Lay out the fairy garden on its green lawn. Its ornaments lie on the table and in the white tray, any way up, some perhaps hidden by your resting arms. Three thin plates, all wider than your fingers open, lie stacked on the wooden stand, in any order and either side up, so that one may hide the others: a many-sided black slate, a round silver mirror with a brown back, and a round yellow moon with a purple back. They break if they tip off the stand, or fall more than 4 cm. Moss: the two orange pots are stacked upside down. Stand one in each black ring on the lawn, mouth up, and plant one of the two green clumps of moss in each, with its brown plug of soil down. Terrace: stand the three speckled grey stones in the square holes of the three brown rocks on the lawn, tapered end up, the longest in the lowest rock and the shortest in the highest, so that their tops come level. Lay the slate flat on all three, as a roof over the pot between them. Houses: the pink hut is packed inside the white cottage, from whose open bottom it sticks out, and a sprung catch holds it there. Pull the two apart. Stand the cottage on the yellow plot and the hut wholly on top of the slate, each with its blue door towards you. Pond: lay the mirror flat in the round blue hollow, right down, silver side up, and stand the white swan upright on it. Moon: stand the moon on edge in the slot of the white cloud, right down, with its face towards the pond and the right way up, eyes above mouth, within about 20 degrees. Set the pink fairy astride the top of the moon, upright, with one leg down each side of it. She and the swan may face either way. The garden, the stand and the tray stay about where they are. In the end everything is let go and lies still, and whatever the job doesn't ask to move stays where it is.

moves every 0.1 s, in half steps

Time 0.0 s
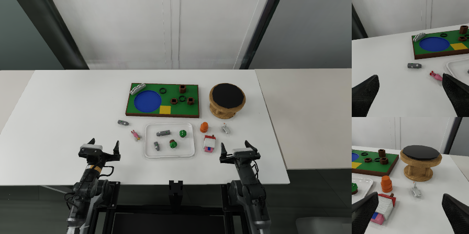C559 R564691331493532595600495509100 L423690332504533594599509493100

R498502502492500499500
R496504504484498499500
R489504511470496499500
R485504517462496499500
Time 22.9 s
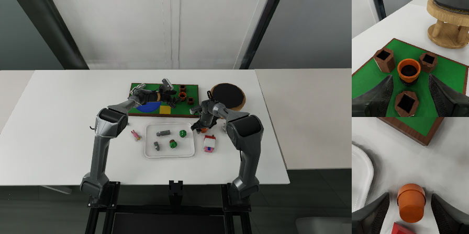C559 R537728366500600499590500544065 L503710410577551539547498412055

R500500502500500500464
R500500500500500500464
R498500500500500500478
R498500500500500500487
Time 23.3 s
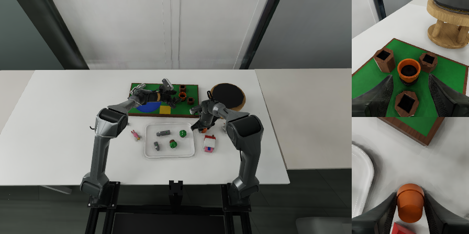C559 R537728366500600499590500544042 L503710410577551539547498412055

R500500502500500500487
R500500502500500500487
R500498502 L503490486494500497507
R500494502 L508480473487498493507
R500486500502500502490 L508464453479496488500
R498478502 L505454437471494484500
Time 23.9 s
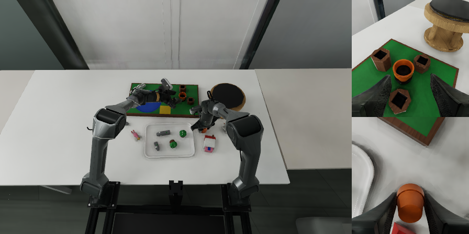C559 R537728366500600499590500544042 L503706405578550537549489413061

R498476502 L505460441475496486500
R500462502504500502490 L502456434471494484500
R498446502 L497452424467492485500
R496438504514502501490 L493448420460488481500
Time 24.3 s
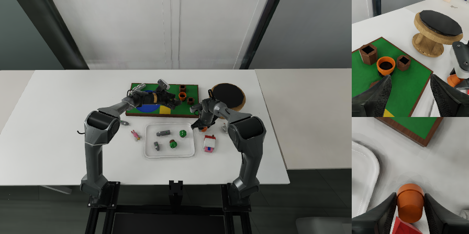C559 R537723367499600501590500544042 L502697395581549533551470419061

R492438505520502502490 L493446422458488482500
R490446505531504505490 L494454428458488482500
R490456505539504507490 L492460432458488484500
R489460509545506510490 L495466438458488484500
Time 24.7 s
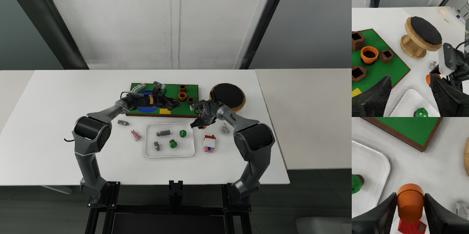C559 R535715366496599516591497542042 L501688383584546529552447433061

R487460513547506514490 L495468444458488484500
R485458515548504516490 L498472452458488484500
R483456516548504520490 L500476458458488484500
R481454516546504522490 L503480464459488486500
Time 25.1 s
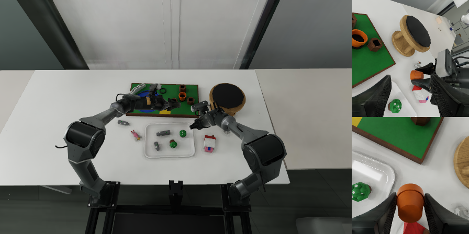C559 R532710367489592537592495539042 L500682377586544526551430449061

R479454516544504524490 L503482468459490486500
R479452514543502528490 L506486471459490486500
R477450514541502531490 L508488473457492486500
R477448512541500533490 L510492477457492488500
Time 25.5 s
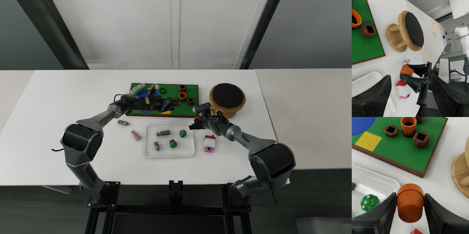C559 R529704368476578558593501536042 L501679372589541522546415474061

R475448512539502535490 L512492481457492488500
R475446510535500537490 L515494485457494490500
R475444510534500539490 L517492486457494490500
R473442508530498544490 L519494490457494490500
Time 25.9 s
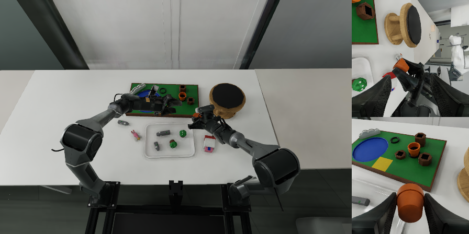C559 R525698369464560571592513536042 L502676370591539517540408498061

R475442508530496542490 L522498494457494490500
R477442508528494544490 L522504498455496492500
R476442506526494544490 L524508502453496492500
R476446504522492544490 L526512504455496494500
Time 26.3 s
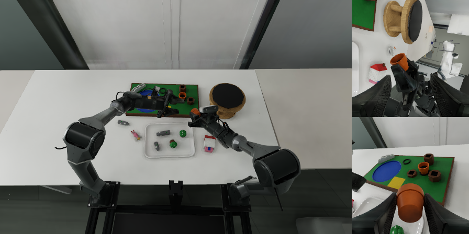C559 R521690371450540577587530540042 L505675370593536511533408523061

R476450504518490545490 L528514504457498494500
R478454502516488543490 L536518503463498495500
R480458500514488541490 L545522504472500496500
R484468499511490529490 L547524504482500500500
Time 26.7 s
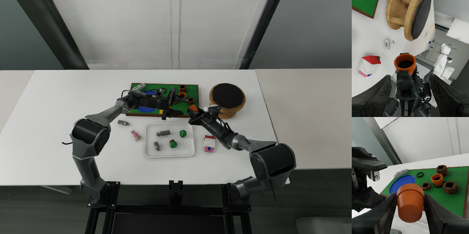C559 R518684372440521577576546547042 L511677370594535506530413540061

R490476499508492519490 L543522506490500501500
R494484499505494512490 L537520509
R498490498503496508490 L527518512
R498492498503498506490 L523518512
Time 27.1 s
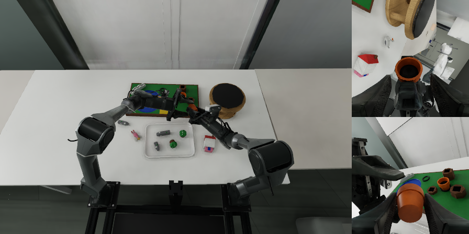C559 R517682372437515576572550549042 L516678370594535504530414542061

R500494498 L521516512
R500496498 L523516510
R500496498 L523516510
L523518510
